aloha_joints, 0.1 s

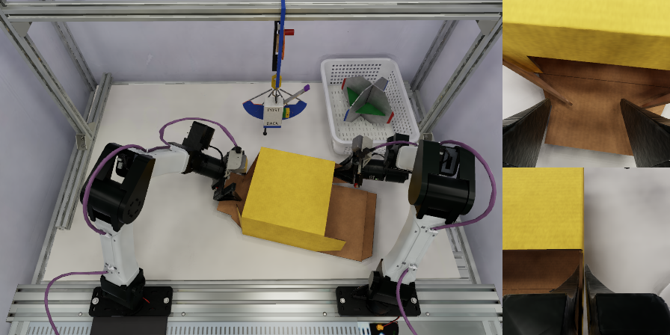R joints -13 114 57 -29 -80 -85, 348 -222 70, 24 96 -17, 97 -24 -2, 2. L joints -24 112 62 -12 55 60, 321 37 43, -8 -85 -51, -99 11 -4, 83. Camera -167 1 954, 51 1 -86, 0 -100 -1
[-0.415, 1.958, 1.089, -0.206, 0.957, 1.041, 0.99, -0.233, 1.982, 1.003, -0.510, -1.390, -1.477, 0.03]

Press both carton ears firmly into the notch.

[-0.421, 1.996, 1.148, -0.393, 1.032, 1.193, 1.00, -0.228, 1.990, 1.001, -0.502, -1.376, -1.473, 0.00]
